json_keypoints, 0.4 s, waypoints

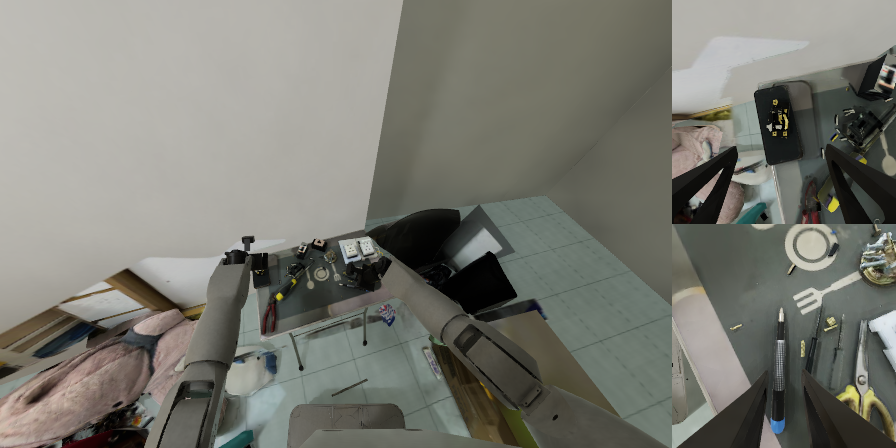R 596 -44 37, 10 47 -87, 98 -18 2, 33. L 644 391 131, 48 5 -88, 9 -100 0, 89. Base. Camera 160 59 970, 64 -1 -77, -1 -100 1
{"right": {"points": [583.4, -100.6, 141.4, 569.7, -38.8, 36.1, 621.6, -48.5, 36.9]}, "left": {"points": [586.5, 386.0, 235.9, 649.2, 337.2, 130.8, 639.4, 445.7, 131.0]}, "base": [0.0, 0.0, 0.000]}

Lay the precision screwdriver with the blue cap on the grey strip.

{"right": {"points": [579.4, -104.7, 128.5, 565.7, -42.9, 23.2, 617.7, -52.6, 24.0]}, "left": {"points": [587.4, 386.2, 236.7, 649.9, 337.7, 131.1, 639.5, 447.2, 131.8]}, "base": [0.0, 0.0, 0.001]}
